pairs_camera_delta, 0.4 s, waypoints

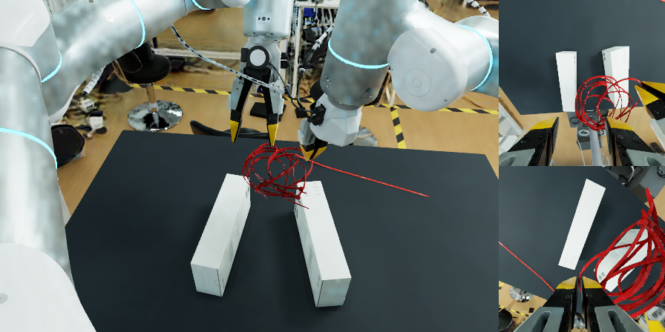R 131 -22 827, -8 66 75, -91 26 -32, 4. L 8 -55 791, -8 97 21, 98 12 -15, 69. Camera 792, 0 -74 -67

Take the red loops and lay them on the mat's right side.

R: position x=+71 y=+5 z=+27 rotation rx=-0.5 ry=-0.4 rz=-0.2 grip=-4 | L: position x=+1 y=-1 z=-1 rotation rx=+0.0 ry=+0.5 rz=+0.2 grip=+1
